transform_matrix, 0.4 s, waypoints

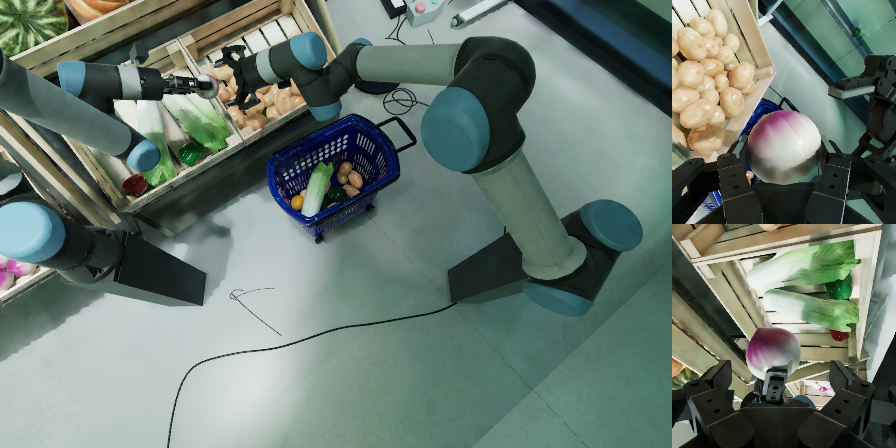R 414 254 764, 15 84 -52, -79 -22 -58, 85. L 424 313 743, 35 -80 -49, -42 -60 68, 56. Camera -221 -29 1475, 33 -1 -94, -1 -100 0
right matrix: 0.600 -0.786 0.149 0.414 -0.494 -0.217 0.842 0.254 -0.630 -0.579 -0.518 0.764; gripper: 0.085
left matrix: 0.837 -0.420 0.351 0.424 0.031 -0.604 -0.796 0.313 0.547 0.677 -0.492 0.743; gripper: 0.056

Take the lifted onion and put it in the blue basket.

right matrix: 0.602 -0.784 0.152 0.413 -0.495 -0.216 0.842 0.254 -0.627 -0.582 -0.518 0.763
left matrix: 0.840 -0.434 0.327 0.417 0.023 -0.574 -0.819 0.301 0.543 0.695 -0.472 0.741; gripper: 0.017
